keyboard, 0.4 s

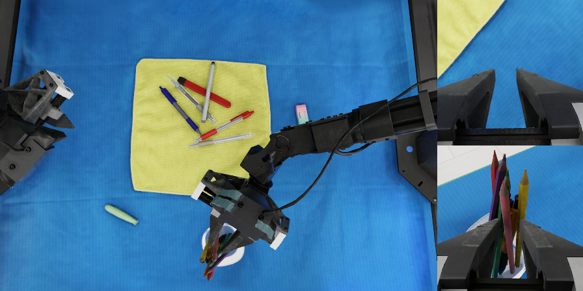R 11 651 -17, -46 57 -68, -85 -7 52, 16. L -247 624 166, 37 93 -1, -69 27 -67, 17. Camera 791, 1 98 22, 100 -2 0

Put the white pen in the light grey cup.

R> d2 r5 w6
